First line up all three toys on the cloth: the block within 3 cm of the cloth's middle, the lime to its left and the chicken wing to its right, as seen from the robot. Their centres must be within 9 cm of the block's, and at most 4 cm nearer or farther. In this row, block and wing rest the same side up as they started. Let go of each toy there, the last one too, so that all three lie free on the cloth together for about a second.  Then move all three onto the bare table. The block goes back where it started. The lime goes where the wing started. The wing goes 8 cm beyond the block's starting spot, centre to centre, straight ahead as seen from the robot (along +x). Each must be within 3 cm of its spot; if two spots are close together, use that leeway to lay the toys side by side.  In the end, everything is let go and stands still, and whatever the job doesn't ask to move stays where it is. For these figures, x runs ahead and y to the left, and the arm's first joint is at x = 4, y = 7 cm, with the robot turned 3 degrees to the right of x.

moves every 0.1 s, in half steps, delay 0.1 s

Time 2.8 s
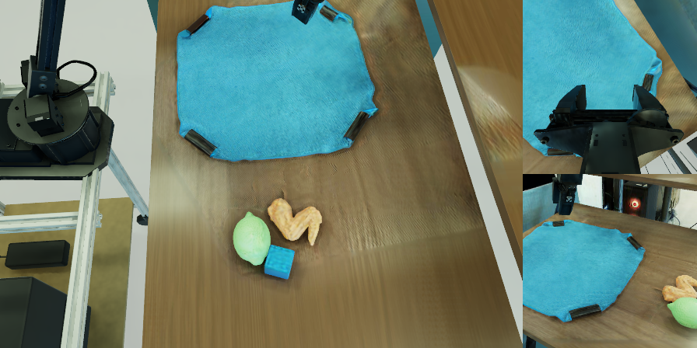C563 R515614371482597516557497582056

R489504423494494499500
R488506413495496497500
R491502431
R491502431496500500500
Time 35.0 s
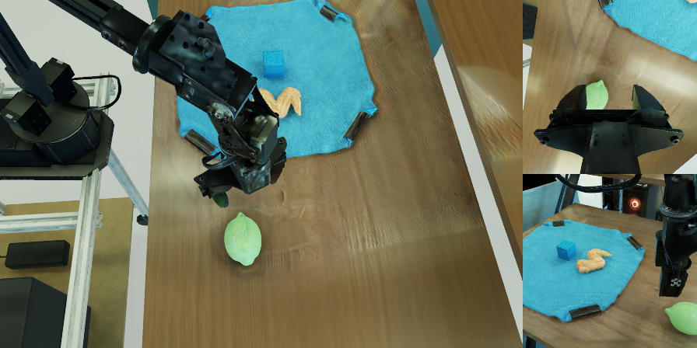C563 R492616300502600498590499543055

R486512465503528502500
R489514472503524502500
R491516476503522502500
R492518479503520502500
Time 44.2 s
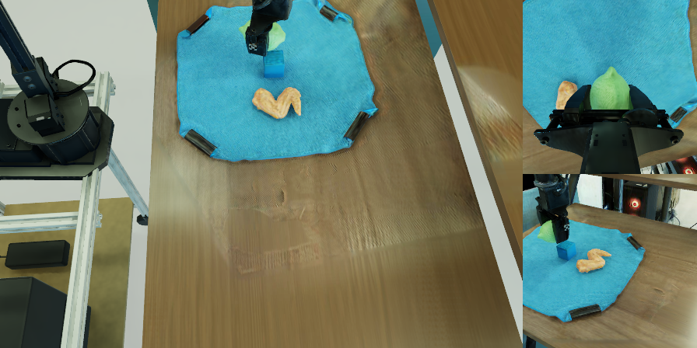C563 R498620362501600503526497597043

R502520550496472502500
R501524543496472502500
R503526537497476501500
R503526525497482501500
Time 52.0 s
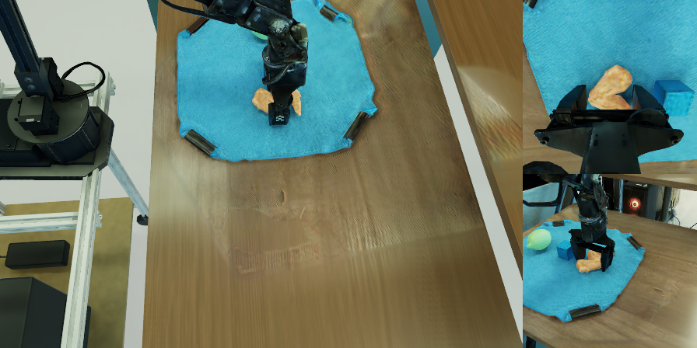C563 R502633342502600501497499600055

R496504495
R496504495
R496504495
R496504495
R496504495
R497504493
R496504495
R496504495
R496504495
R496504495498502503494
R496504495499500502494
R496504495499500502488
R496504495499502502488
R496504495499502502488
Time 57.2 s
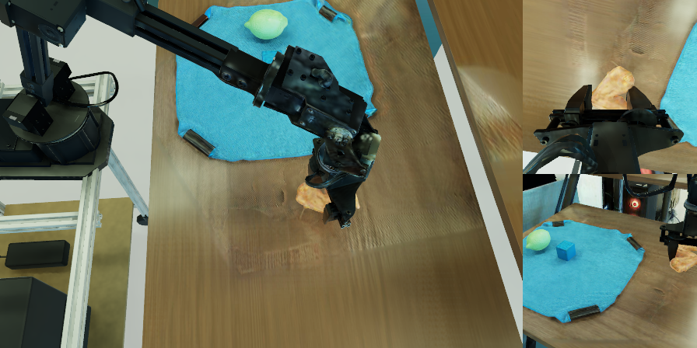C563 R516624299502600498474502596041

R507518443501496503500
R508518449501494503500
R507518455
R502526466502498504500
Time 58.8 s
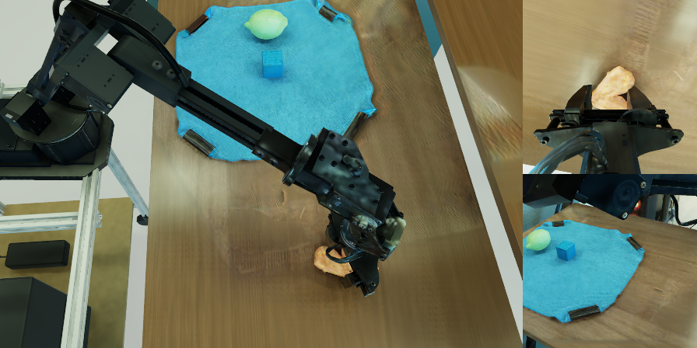C563 R521633284501600498467502594041

R496504495
R496504495
R495504497
R493504496
R496504495
R496504495
R493504496
R496504495
R496504495
R493502496500498500515
R494500494500500500515
R495482497501500503510
R496462495
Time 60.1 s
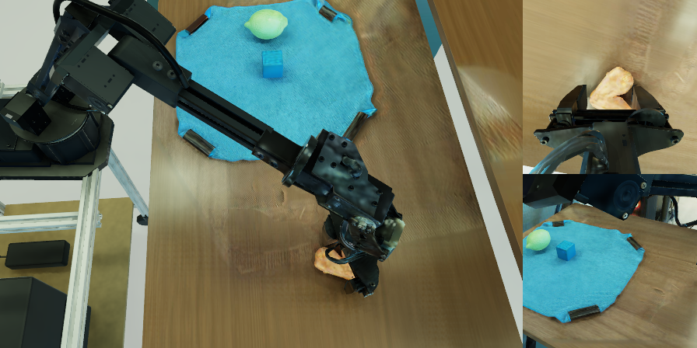C563 R521633284500600498467502594054

R492442509500504500500
R491428523498506499500
R487436544498508499500
R484458563498508499500
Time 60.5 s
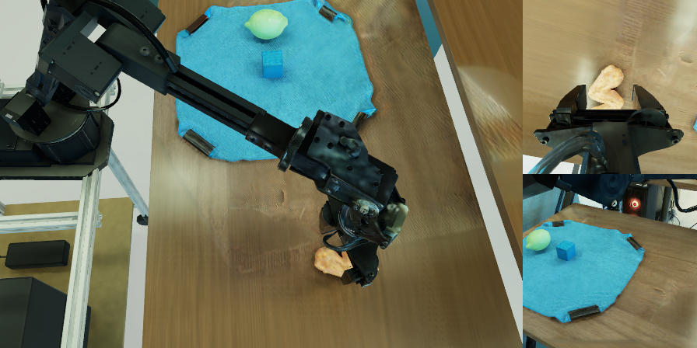C563 R519624286500600499470501595055

R481472576500504500500
R484480579498502499500
R483484577499506497500
R481490576498506499500
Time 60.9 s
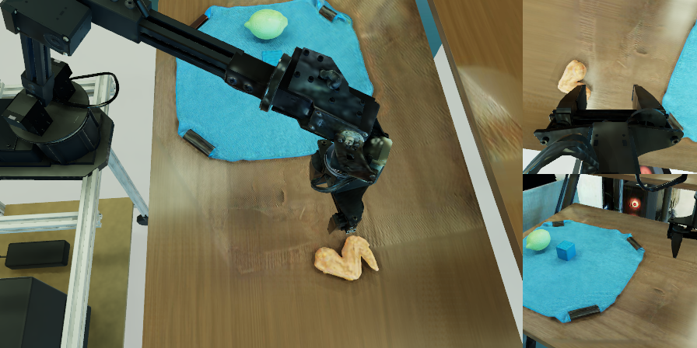C563 R515620300499600499475500597055

R489490548
R490492550498502499500
R484494563501506498500
R478496573500504500500
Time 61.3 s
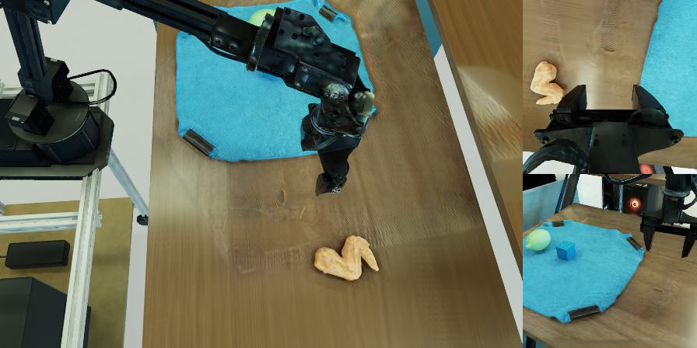C563 R513620311499600500480500598055

R481494580498504499500
R483492581499504497500
R482494578498504499500
R480494577498504499500
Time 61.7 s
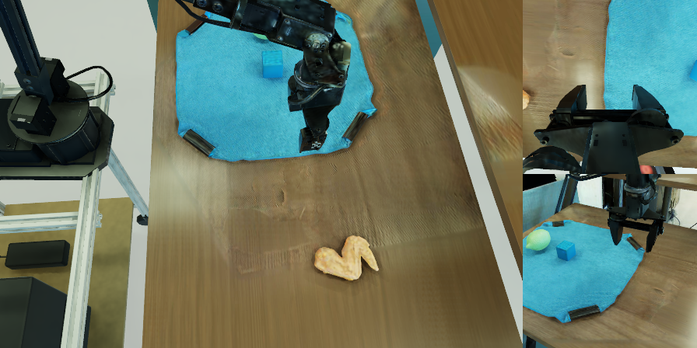C563 R509619326500600500486500599055

R479496579500502500500
R480496570500502500500
R482498571498502499500
R480500574498504499500
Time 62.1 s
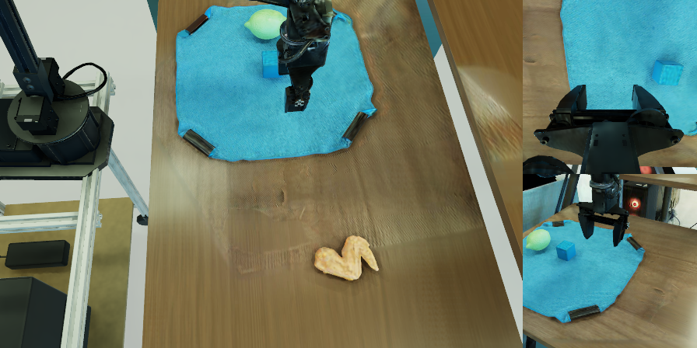C563 R506619340499600501490499600055

R484498556
R485500547498500499500
R486502541
R488504538498502499500
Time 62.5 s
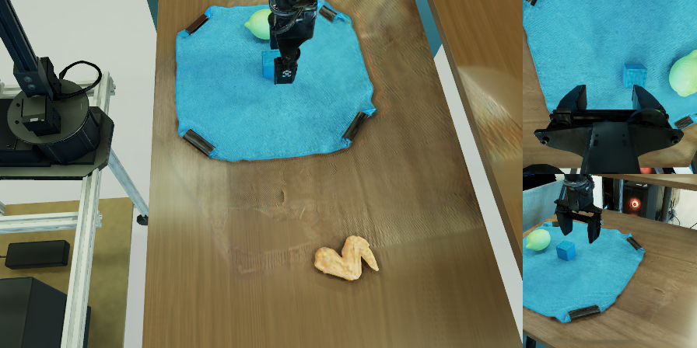C563 R503620351499600501494499600055

R489506533
R492510524
R491510518498500499500
R493510515
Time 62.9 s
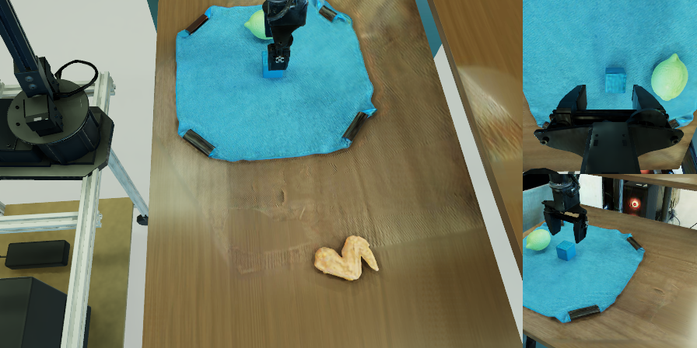C563 R502621357500600502495498600055

R494508506
R497510501
R498514499
R497516498497502501500
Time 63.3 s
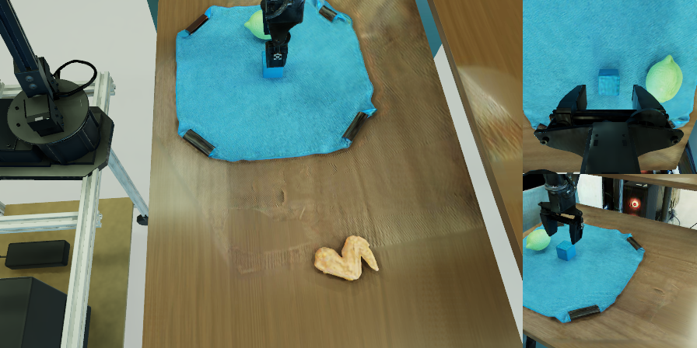C563 R502622359502600502495498600055

R497516498
R497512498
R497508498
R498504496
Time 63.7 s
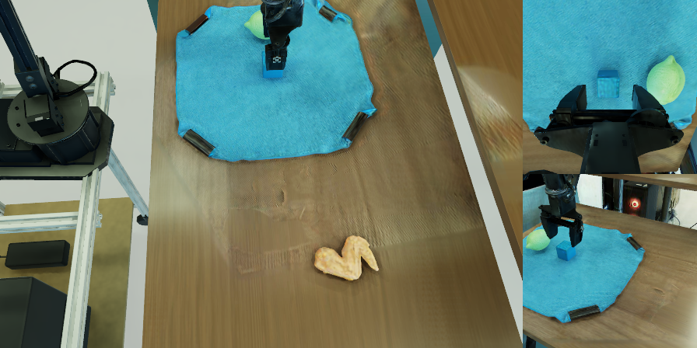C563 R501624359502600502496498600055

R498506496
R498506496
R498504496
R498504496
R498504496
R498504496
R498504496
R498506496
R498504496
R498504496
R498516496497500501494
R496526495496502502494
R496528495498502503492
R495526497498500503495
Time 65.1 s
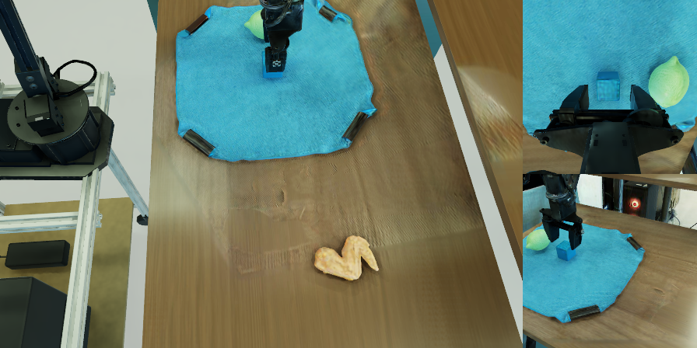C563 R502626359502600502497498600049

R496520495
R496520495
R498520496
R498520496
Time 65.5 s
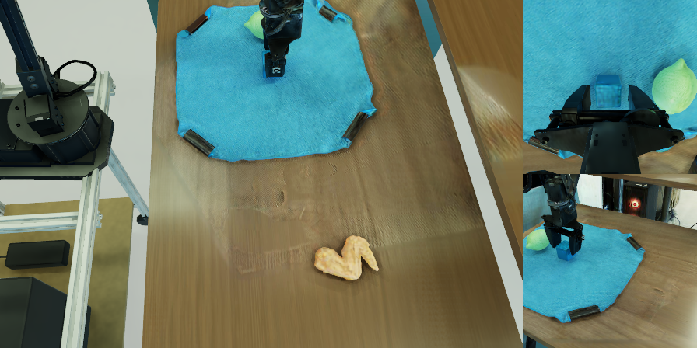C563 R502629359502600502497498600045

R498514496
R495510497
R498506496
R498506496
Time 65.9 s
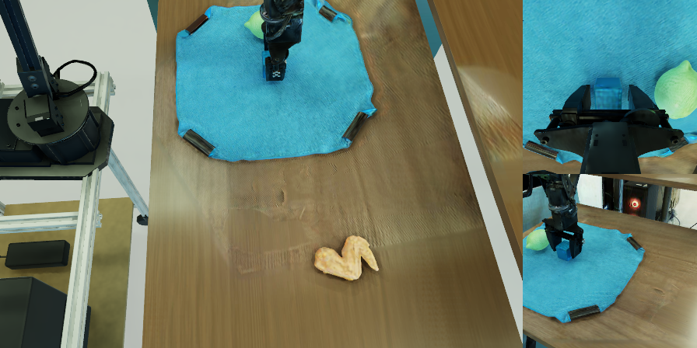C563 R502631359502600502497498600045

R498504496
R496504495
R496504495
R498504496
R498504496
R498504496
R498504496
R498504496
R498504496
R498504496
R498504496497500501494
R498504496497500501494
R498504496499500502488
R498504496499500502488
R498504496497500501488
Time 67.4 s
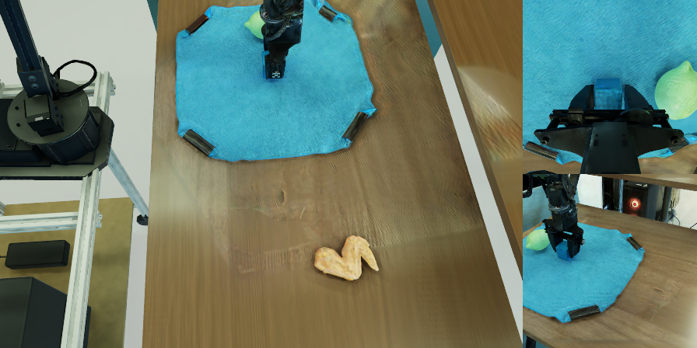C563 R502631359502600502497498600033

R496504495497500501488
R498504496499500502488
R498504496499500502494
R496504495497500501494
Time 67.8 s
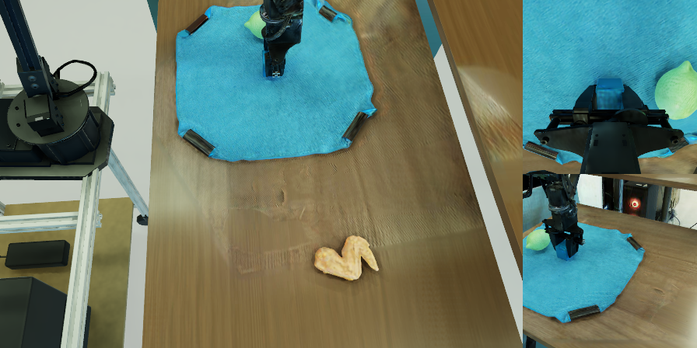C563 R502631359502600502497498600028

R498486496497500501494
R498466496499500502504
R498446477
R501434461498496499500
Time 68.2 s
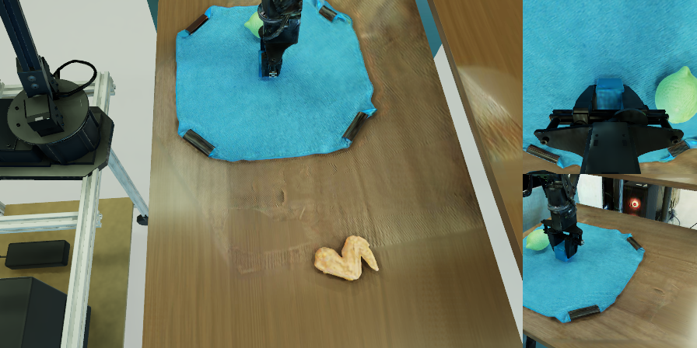C563 R500630358498600501497499600028

R503448438
R505468420500500496500
R502478414499500497500
R497486414
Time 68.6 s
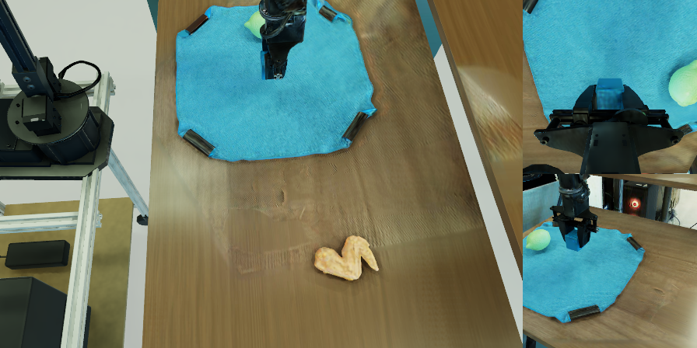C563 R501621348500600501493499600028

R497492414497500501500
R495494412
R494496442
R495496443500502500500
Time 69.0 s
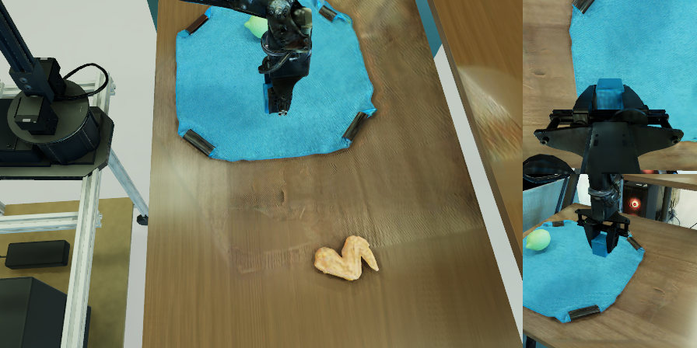C563 R502620334501600500492500600028

R496498431
R493498416499500502500
R494498442
R497498444
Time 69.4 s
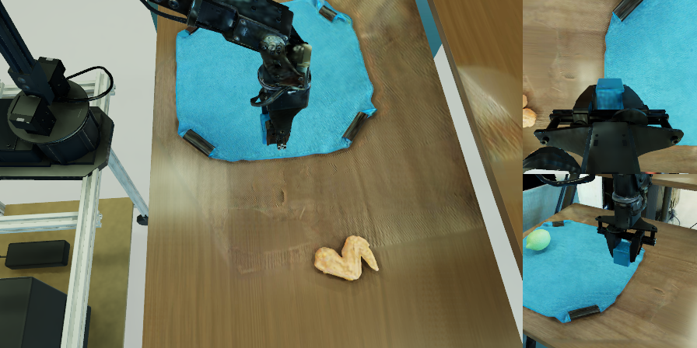C563 R501619322502600499489501599028

R496502434501498503500
R495502417
R494502442
R495502443501502503500
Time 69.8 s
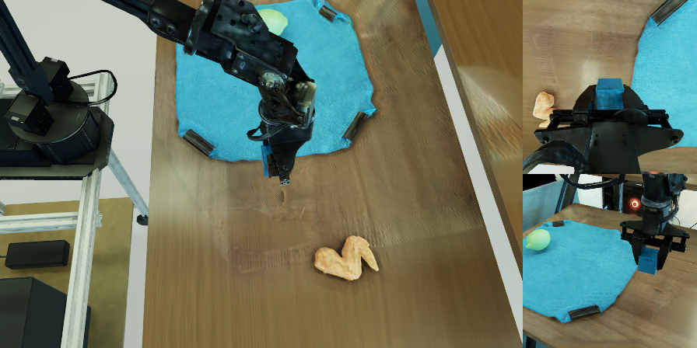C563 R501619310502600498487502599028

R496504434499496502500
R494504426
R492510422501500503500
R493514420
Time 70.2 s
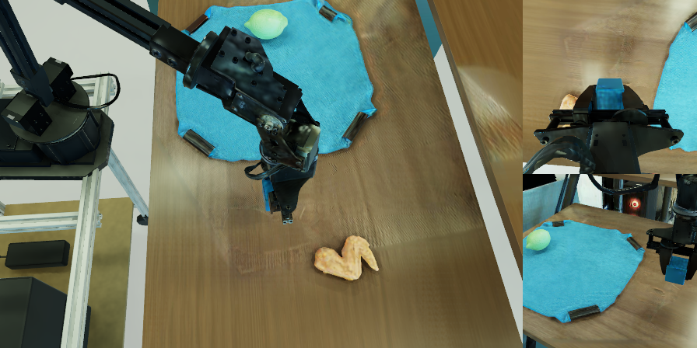C563 R501619299502600498484503599028

R492516441
R492524453502502504500
R494528461
R496528465
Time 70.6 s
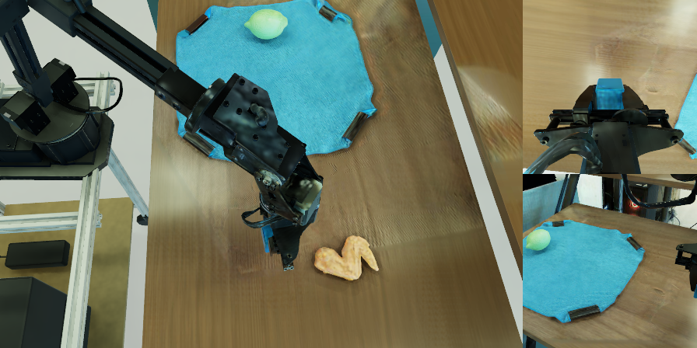C563 R501622288500600498483502599028

R496530476502500501500
R497528486
R495524492
R496522495
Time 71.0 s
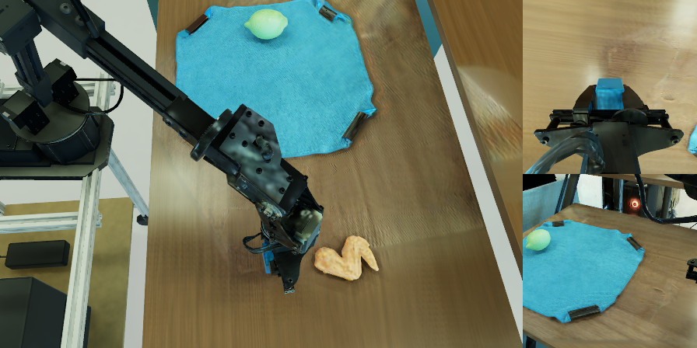C563 R501627284501600497483503598028

R495516497
R494516499
R496518500
R496520500
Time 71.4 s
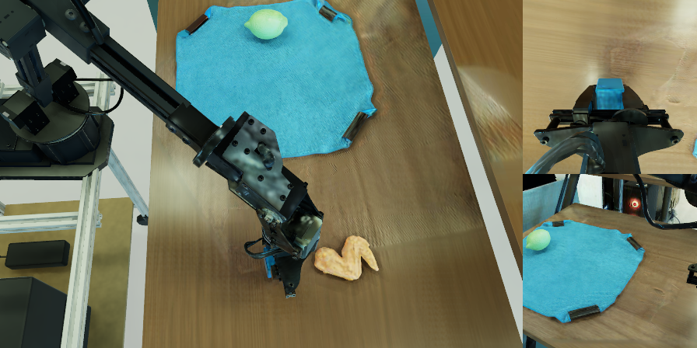C563 R501629283501600497483503598028

R496520500
R496514500
R496508500
R496504500
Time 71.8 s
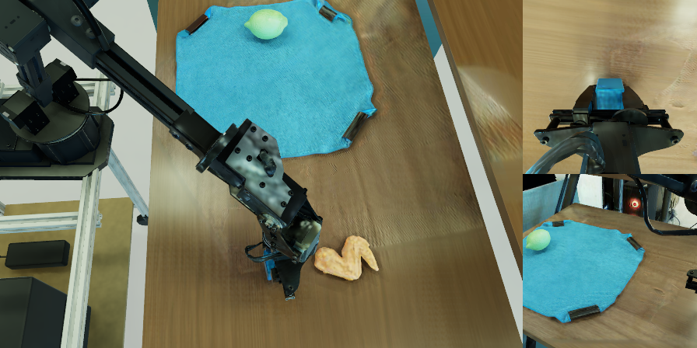C563 R501631283501600497483503598028

R495504497
R496504500
R496504500
R496504500
R496504500
R496504500
R496504500
R497504498
R497504498
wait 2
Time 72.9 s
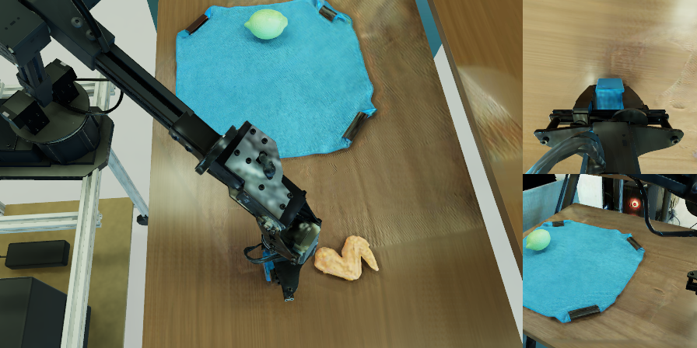C563 R501632283501600497483503598028

hold
R499502502500500500528
R499498502500500500528
R499478502500498500518
R500460500
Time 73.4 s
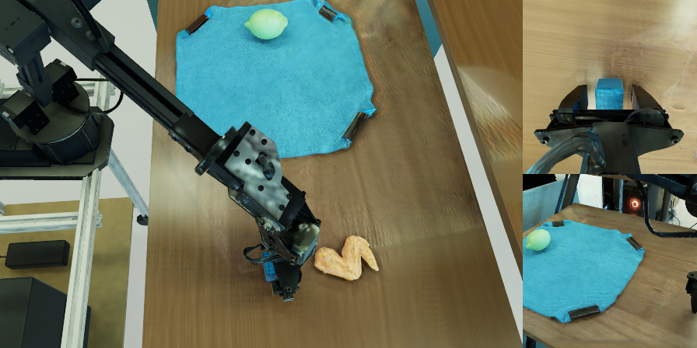C563 R501632283500600498483502598053

R500436512
R503412521497502498500
R505424545496504495500
R505448564496502495500
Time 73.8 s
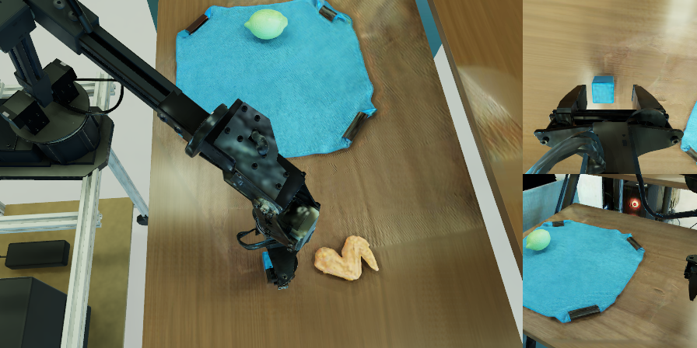C563 R499622286498600499484500599054

R504464578498500499500
R501476555
R501484555
R498490567498502499500
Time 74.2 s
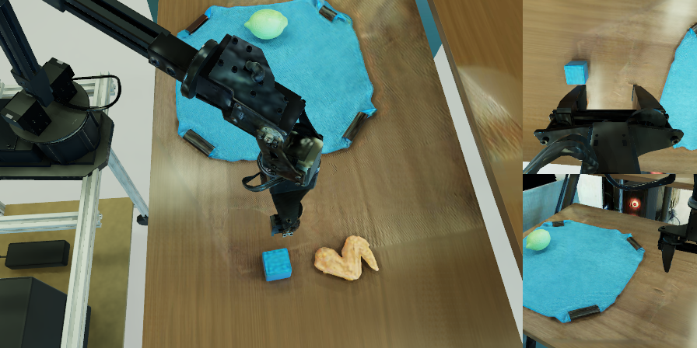C563 R500617297500600499485501599054

R498490579
R502488558
R503490556498498496500
R501494567
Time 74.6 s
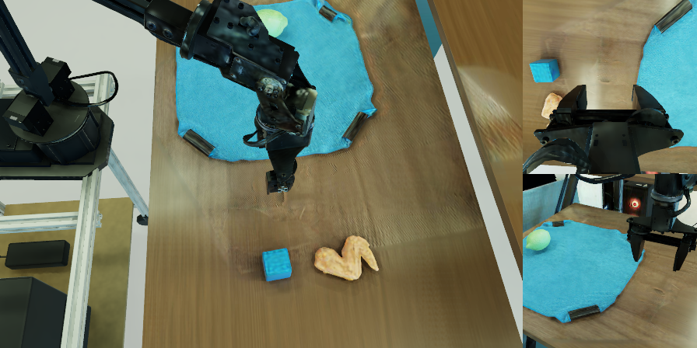C563 R500616309499600500486500599054

R500494580498500499500
R502492558
R502492558
R501494567497502498500
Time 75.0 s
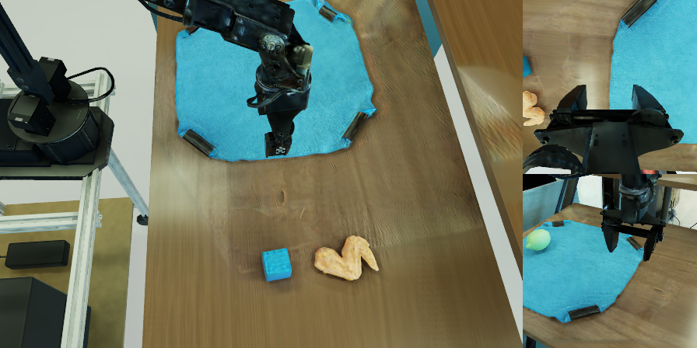C563 R500616321499600500488500599054

R500494580
R499492558
R497492557499496497500
R498494567499502497500
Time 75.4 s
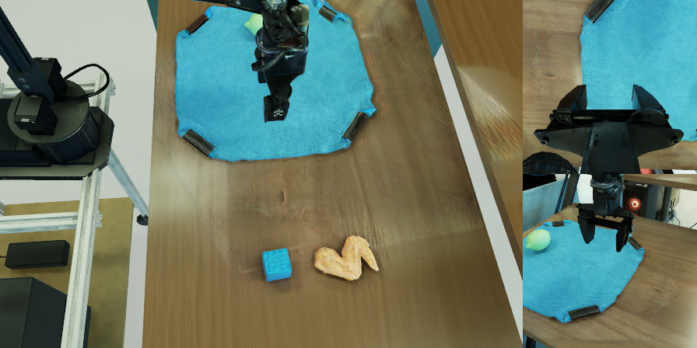C563 R500616333499600501489499599054

R498494579
R499494558
R498496556498498499500
R498494567
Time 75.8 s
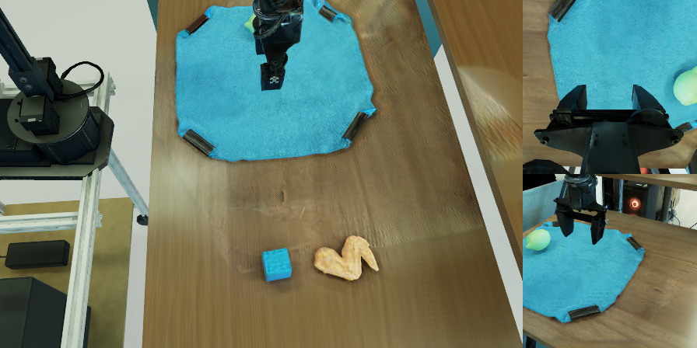C563 R499616345499600501491499600054

R498496579
R499496584498498496500
R499500582
R498500564
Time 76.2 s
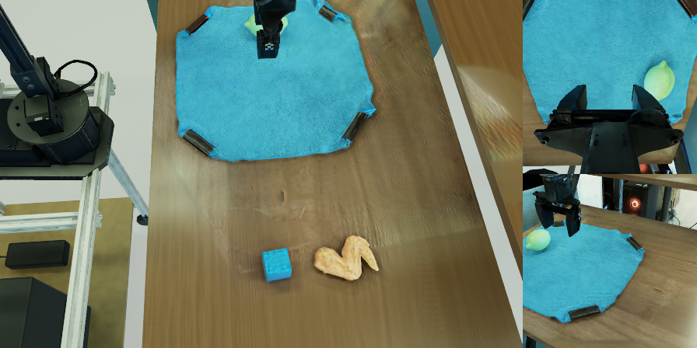C563 R498615359500600502495498600054

R499502558
R501504552498500499500
R499506547
R497510538
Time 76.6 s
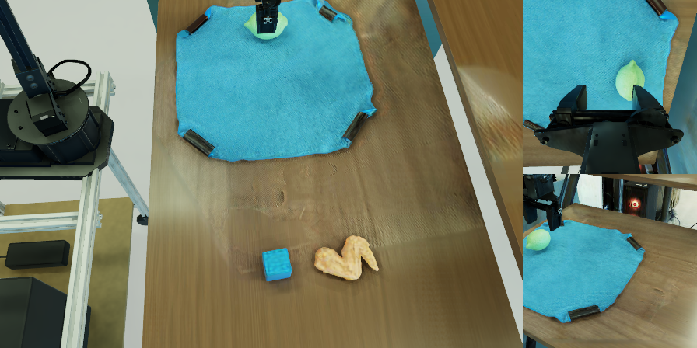C563 R498616370500600502494498600054

R500510531
R501510524
R503506521
R502504515
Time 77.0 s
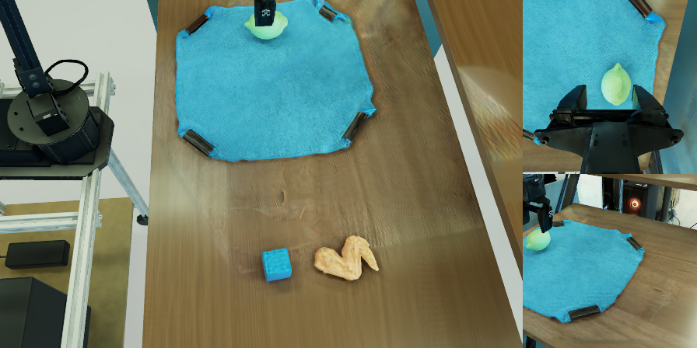C563 R498619375499600502494498600054

R502506508497500498500
R502510504
R503512502
R502514501
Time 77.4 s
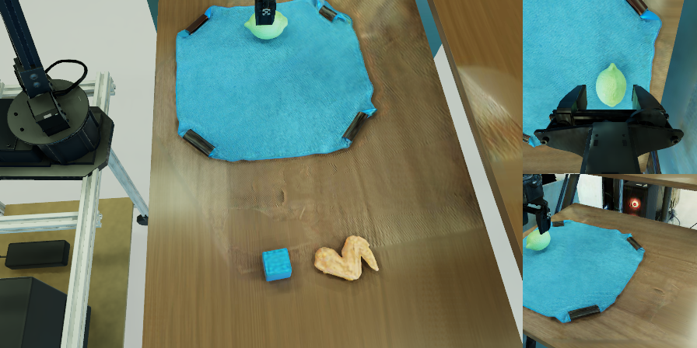C563 R498620377500600502494498600054

R502508501
hold
hold
hold
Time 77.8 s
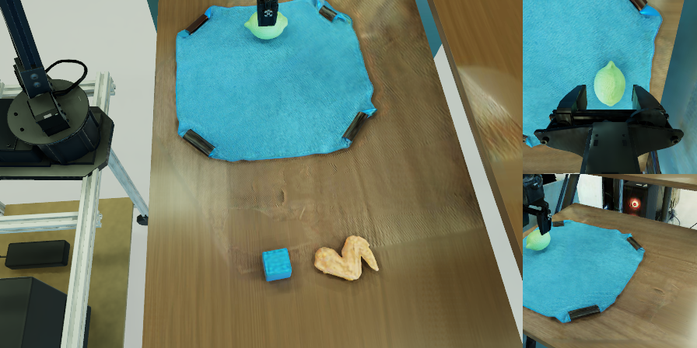C563 R499621377500600503494498600054

hold
hold
hold
hold
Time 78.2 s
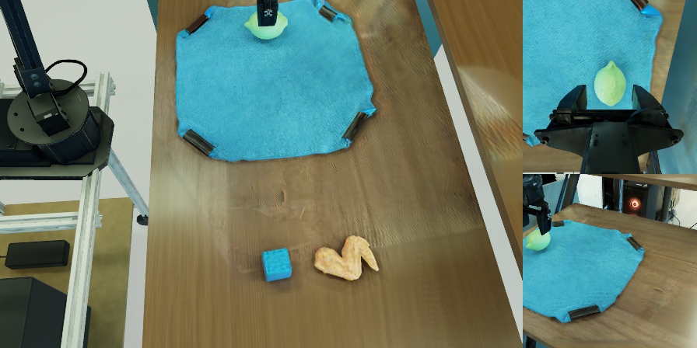C563 R499621377501600501494499600054

hold
R500514500
R500526500
R500524500
R498522499
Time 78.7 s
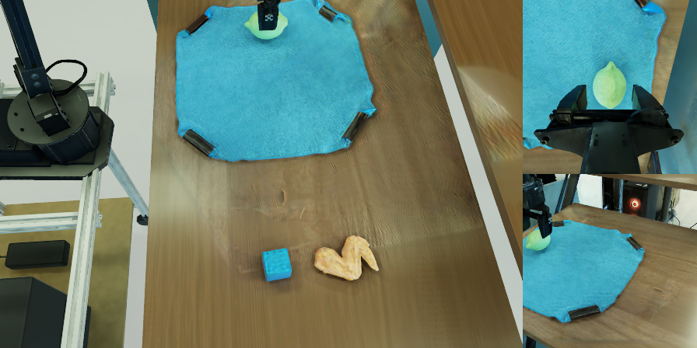C563 R499624377501600501494499600054

R500520500
R498520499
R498518499
R500508500
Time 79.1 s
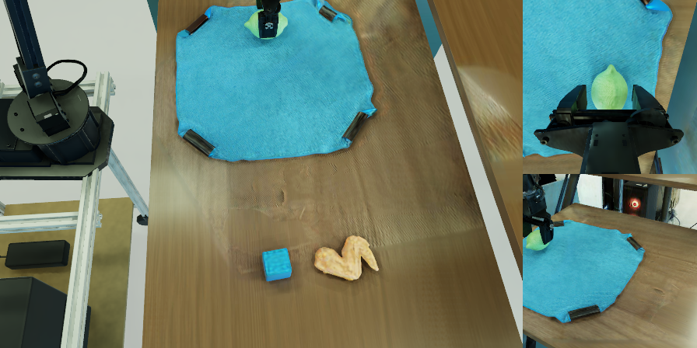C563 R499627377501600501494499600054

R500510500
R500514500
R498518499
R498510499
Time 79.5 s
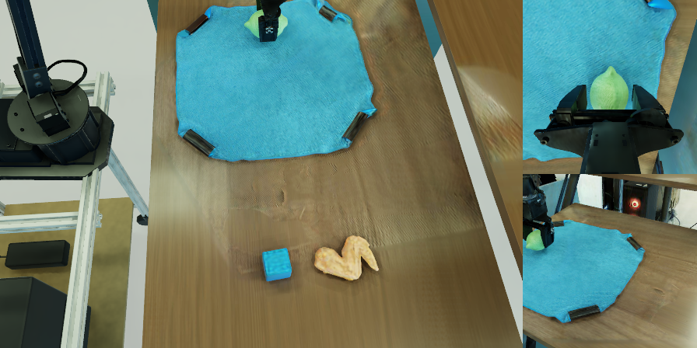C563 R499630377501600501494499600054

R498506499
hold
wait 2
R500500500500498500494
R501500498500500500494
